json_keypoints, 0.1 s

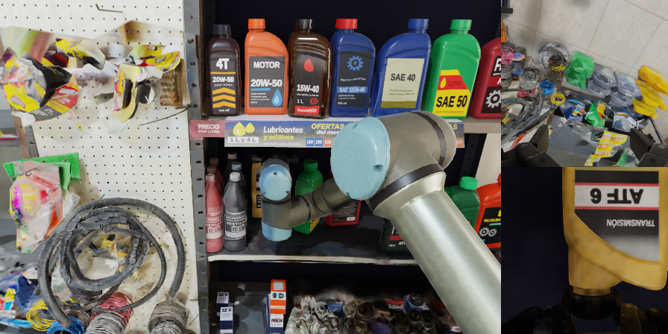R 859 -333 230, 92 -37 -10, 37 93 -1, 44. L 375 536 426, 48 -1 -88, 1 100 -1, 88. Camera -100 78 614, 87 -30 -39, -33 -95 0
{"right": {"points": [748.1, -288.4, 241.7, 847.2, -362.5, 230.1, 870.9, -302.8, 229.6]}, "left": {"points": [317.4, 536.9, 531.6, 375.2, 589.3, 425.7, 374.6, 481.8, 426.8]}}

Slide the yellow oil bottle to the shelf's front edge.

{"right": {"points": [747.9, -288.6, 245.9, 854.6, -343.9, 234.9, 863.5, -321.2, 234.9]}}
